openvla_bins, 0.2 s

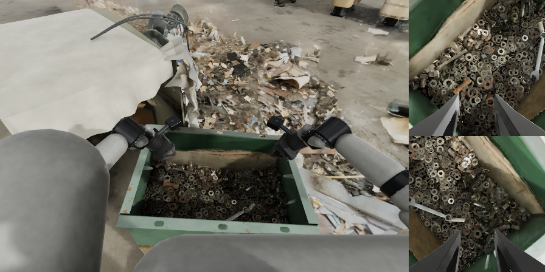R 256 56 735, -38 37 85, 64 -55 53, 35. L -124 56 738, 40 37 84, 64 55 -54, 36. Base. Camera 915, -1 -69 -72

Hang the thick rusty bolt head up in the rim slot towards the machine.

128 128 128 128 128 128 100 128 128 128 128 128 128 102 134 127 128
